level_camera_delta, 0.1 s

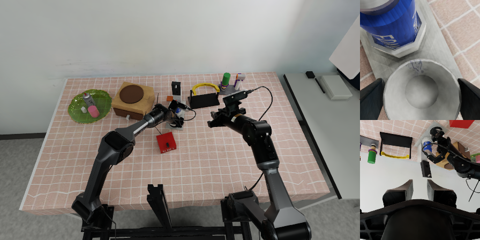R 142 619 445, -33 62 71, -91 0 -42, 25. L -26 913 607, 22 89 40, 87 0 -50, 73. Camera 950, 0 83 55, 100 0 0

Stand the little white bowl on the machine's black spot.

R450498588500474501475 L506498500501501498510
